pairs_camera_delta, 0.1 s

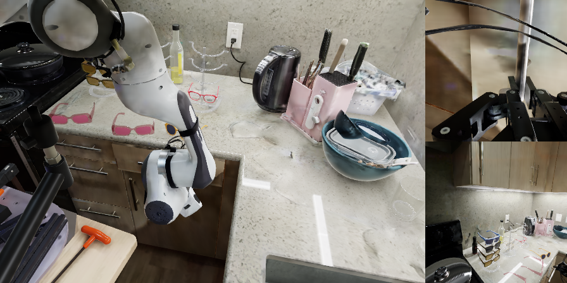R -85 105 978, 12 -19 98, 11 -97 -20, 13. Camera 613, 5 -78 -63

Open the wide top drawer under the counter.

position x=-12 y=+38 z=-47 rotation rx=-12.6 ry=-6.2 rz=+2.1 grip=-13
